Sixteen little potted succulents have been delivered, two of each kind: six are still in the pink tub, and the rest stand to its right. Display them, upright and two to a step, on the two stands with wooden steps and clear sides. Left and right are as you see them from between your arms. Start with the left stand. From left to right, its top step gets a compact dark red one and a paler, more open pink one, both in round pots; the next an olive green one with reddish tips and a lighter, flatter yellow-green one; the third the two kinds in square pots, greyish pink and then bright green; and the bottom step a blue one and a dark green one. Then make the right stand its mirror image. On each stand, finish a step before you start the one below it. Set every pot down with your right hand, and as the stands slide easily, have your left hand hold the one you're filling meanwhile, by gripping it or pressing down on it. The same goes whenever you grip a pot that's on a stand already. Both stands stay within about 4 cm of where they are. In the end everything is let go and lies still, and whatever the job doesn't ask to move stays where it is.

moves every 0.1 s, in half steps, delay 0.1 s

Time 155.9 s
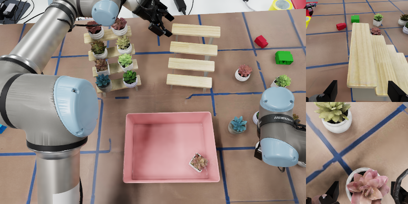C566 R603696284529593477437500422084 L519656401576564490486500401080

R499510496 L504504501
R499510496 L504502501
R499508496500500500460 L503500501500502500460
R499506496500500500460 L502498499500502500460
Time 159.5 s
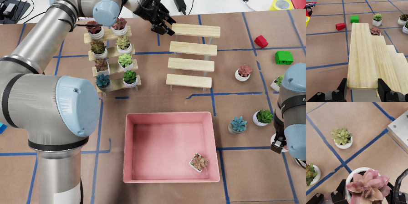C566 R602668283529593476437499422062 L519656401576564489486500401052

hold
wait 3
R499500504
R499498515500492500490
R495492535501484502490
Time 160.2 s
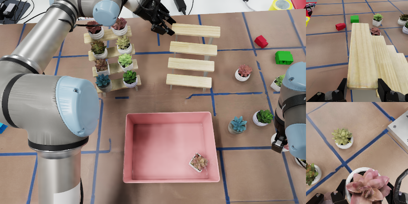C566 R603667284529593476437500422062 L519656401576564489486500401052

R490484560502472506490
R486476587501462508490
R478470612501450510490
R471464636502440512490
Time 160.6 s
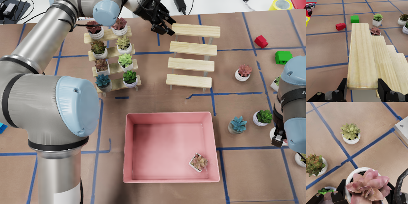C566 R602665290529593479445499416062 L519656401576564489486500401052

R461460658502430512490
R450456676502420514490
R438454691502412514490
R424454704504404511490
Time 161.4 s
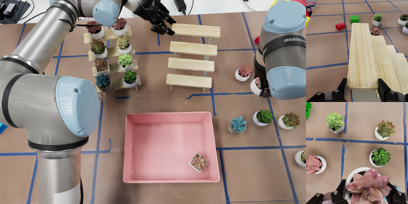C566 R588655333526597501511498401062 L519656401576564489486500401052

R359462712507388502490
R350466705508390499490
R343470695510390497490
R338474681509394495490
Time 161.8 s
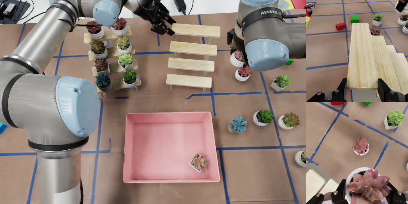C566 R575651356522597513549501413062 L519656401576564489486500401052

R338478667510398492490
R339480652510406492490
R346484633512412492490
R355486615512420492490
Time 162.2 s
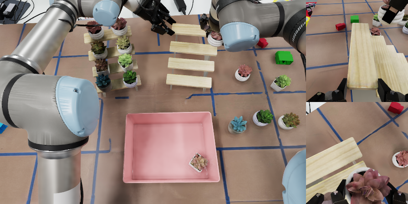C566 R554647380514595527584503446062 L519656401576564489486500401052

R370490597510430492490
R387492579510440492490
R409496562508454493490
R432498543504466494490
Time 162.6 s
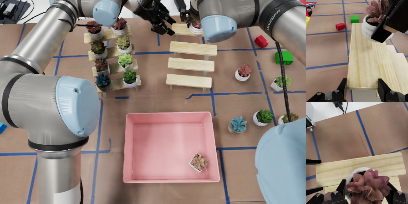C566 R538646392508594534597502474062 L519656401576564489486500401052

R456498525503478497490
R473500513501488497490
R485500507502494499490
R490500503
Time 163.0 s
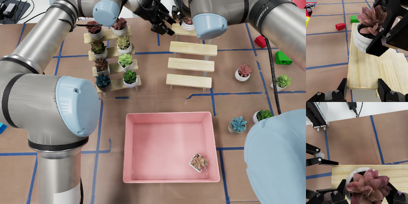C566 R532645397505593537599500485062 L519656401576564489486500401052

R494500502
R496502499
hold
hold
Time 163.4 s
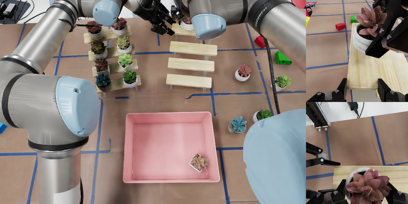C566 R531645397505593537599500486062 L519656401576564489486500401052

hold
hold
hold
hold
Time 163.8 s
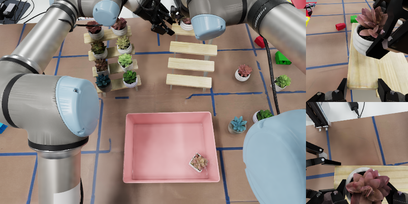C566 R531645397505593537599500486062 L519656401576564489486500401052

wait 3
R497506509500490500490
R495516516500482500490
R491524524500474500490
R490524528500472500490
R494524525500478500490
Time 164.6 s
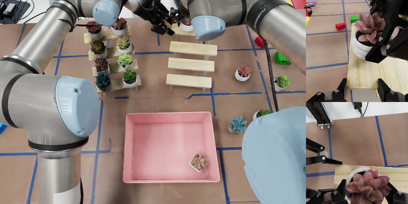C566 R530647397503593537600500490062 L519656401576564489486500401052

R495524525500486500490
R499518517500492500490
R500514513
R501508508502498499515
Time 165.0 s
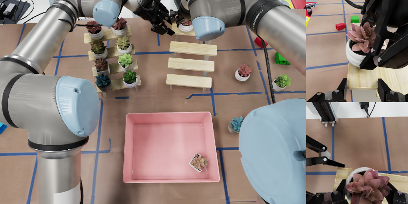C566 R529651400500593537600500499062 L519656401576564489486500401052

R500504506502500499515
R502500506502500499515
R501500504500500500515
R501500502500500500515
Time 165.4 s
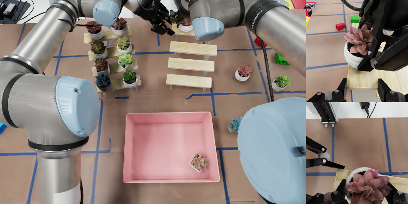C566 R529652401500593537600500499069 L519656401576564489486500401052

hold
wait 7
R500484481
R500466462
R503442438
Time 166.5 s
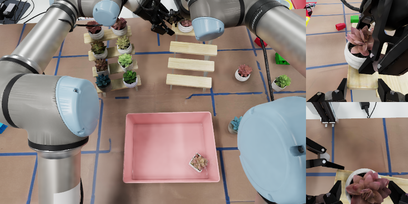C566 R529651401500593537600500499077 L519656401576564489486500401052

R504422417
R519410410
R535404408
R557404418500500500507
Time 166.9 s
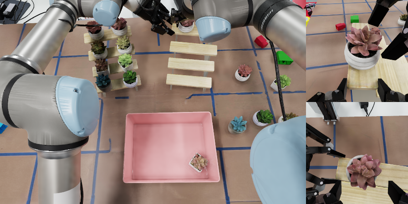C566 R530643393500593537600500500077 L519656401576564489486500401052

R577406426500500500507
R565430447500500500507
R547452464500500500507
R527474479
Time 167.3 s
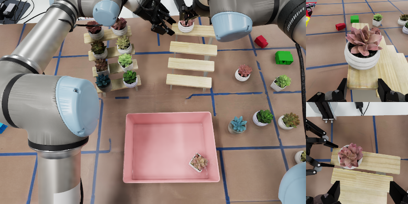C566 R538633384500593537600500499082 L519656401576564489486500401052

R513486487
R506494494
hold
R497504503
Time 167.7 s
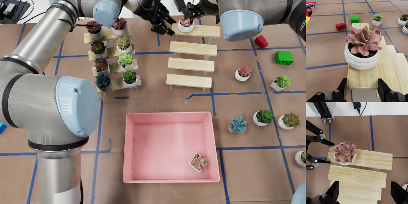C566 R541630382500593537600500500084 L519656401576564489486500401052

R495504504
R495504504
R495504504
R495504504
R497502505
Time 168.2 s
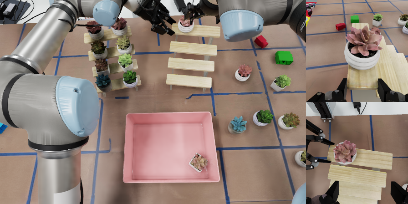C566 R540630382500593537600500500084 L519656401576564489486500401052

hold
hold
hold
hold
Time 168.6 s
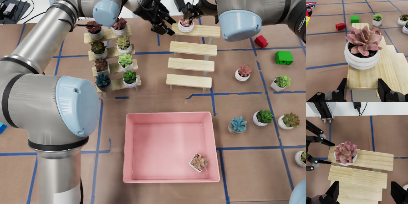C566 R540630382500593537600500500084 L519656401576564489486500401052

hold
R517514501
R561554505500504500500
R624610506500508500500
R690670497500514500500
R668650493500512500500
R703678471498516501500
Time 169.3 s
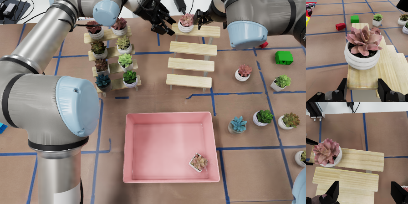C566 R552641383501593538600500497084 L519656401576564489486500401052

R651634472498512501500
R677654448498514501500
R687662428500514500500
R650632436500512500500
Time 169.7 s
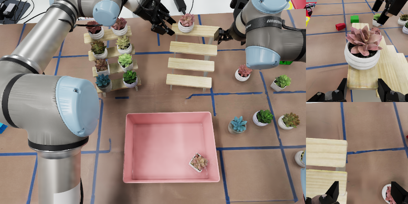C566 R574659380503593537600500491084 L519656401576564489486500401052

R642624426500512500500
R609596435500510500500
R577568452500506500500
R548544467
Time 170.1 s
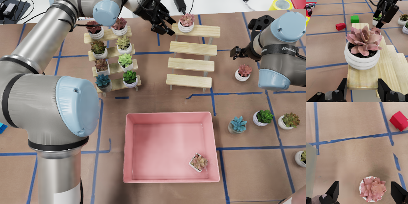C566 R591674372505593537599500486084 L519656401576564489486500401052

R525524481
R511514490
R504508494
R501504496
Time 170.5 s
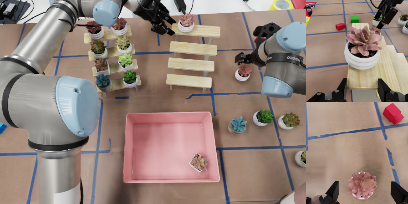C566 R596678369506593537599500485084 L519656401576564489486500401052

hold
hold
hold
hold
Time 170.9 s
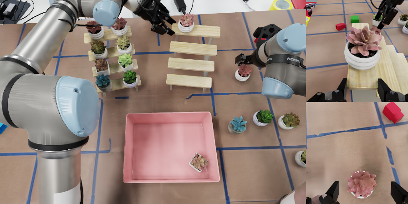C566 R596679369506593537599500485084 L519656401576564489486500401052

hold
hold
hold
hold
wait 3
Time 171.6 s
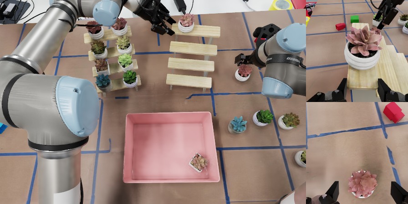C566 R596678369506593537599500485084 L519656401576564489486500401052

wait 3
R500514500
R500526500
R500538500
R499548498
R499552498
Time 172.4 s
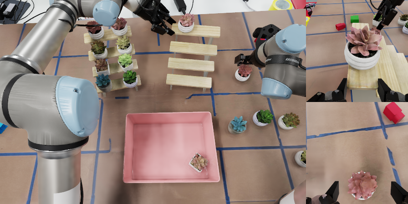C566 R596679369506593538599500485084 L519656401576564489486500401052

R497544499
R497546499
R499546498
R499550496
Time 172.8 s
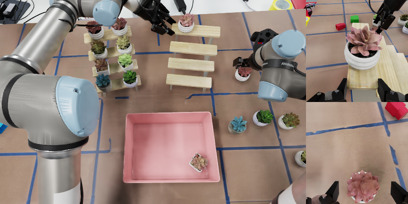C566 R596685370506593538599500485084 L519656401576564489486500401052

R499554496
R499554496
R499556496
R499552496
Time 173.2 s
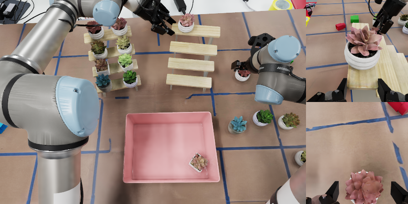C566 R596690370506593538599500485084 L519656401576564489486500401052

R499544496
R499538496
R499528496498500501460
R499520496498500501460
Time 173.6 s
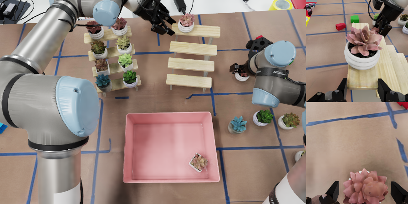C566 R596695370506593537599500485084 L519656401576564489486500401052

R499514498498500501460
R499510498
R499508498500500500460
R499504498500500500460
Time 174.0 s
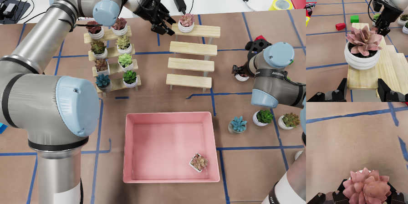C566 R596697369506593537599500485059 L519656401576564489486500401052

R499504498500500500460
R499504496498500501460
R499504496
R499504496
R499504496
R499504496
R499480496
R499454496
